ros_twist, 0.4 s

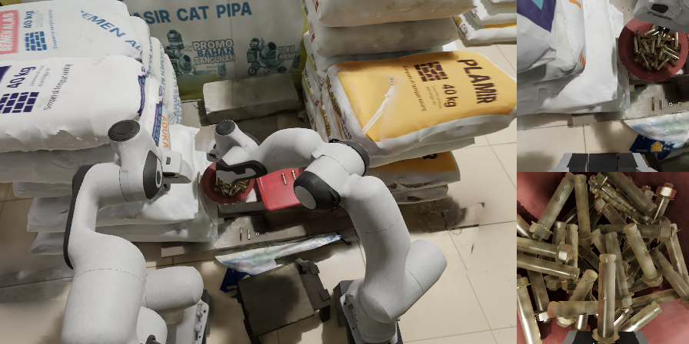R 531 134 168, 5 -1 -100, 31 95 1, 14. L 302 322 473, 5 0 -100, -3 -100 0, 17. Camera -152 43 1302, 50 -1 -87, -5 -100 -2

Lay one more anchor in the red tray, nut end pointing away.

right_twist: {linear: {x: -0.020, y: -0.167, z: 0.075}, angular: {x: 0.01, y: 0.03, z: 0.58}}
right_gripper: {position: 0.008}
left_twist: {linear: {x: 0.000, y: 0.000, z: 0.000}, angular: {x: 0.00, y: 0.00, z: 0.00}}
left_gripper: {position: 0.018}
